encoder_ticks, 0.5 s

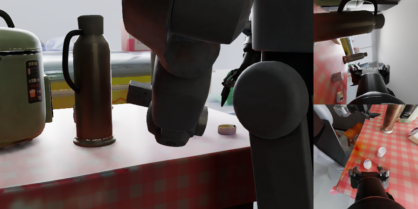R joints -72 38 13 120 -11 -28 -75, 271 -155 75, 0 50 -86, 100 -1 -1, 86. L joints 103 -48 -4 -108 -99 -9 47, 317 78 211, 75 -61 26, -33 1 94, 85. Camera -371 718 273, 73 -65 -18, -67 -75 0
1229,2480,2193,3415,1918,1725,1199,86,3218,1506,2001,824,920,1942,2581,85

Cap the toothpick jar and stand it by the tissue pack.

1247,2449,2160,3415,1956,1718,1235,86,3164,1445,2030,902,803,2140,2651,86
